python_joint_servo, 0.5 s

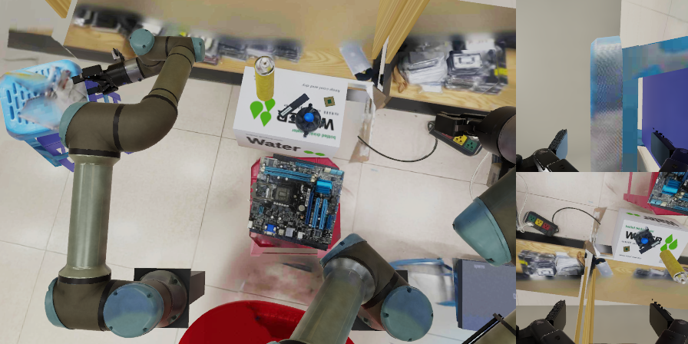R joints 44 -127 111 -97 -70 -40, 377 -367 866, 49 0 -87, 1 100 0, 87. L joints 86 -10 41 -32 -23 91, 672 641 379, -31 95 0, -1 0 -100, 88. Camera 142 -13 1524, 20 4 -98, 0 -100 -4
right.servo_j([0.775, -2.218, 1.939, -1.685, -1.220, -0.705])
right.gripper.move(0.087)
left.servo_j([1.504, -0.166, 0.723, -0.555, -0.393, 1.587])
left.gripper.move(0.088)

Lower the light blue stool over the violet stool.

left.servo_j([1.461, -0.172, 0.685, -0.510, -0.438, 1.588])
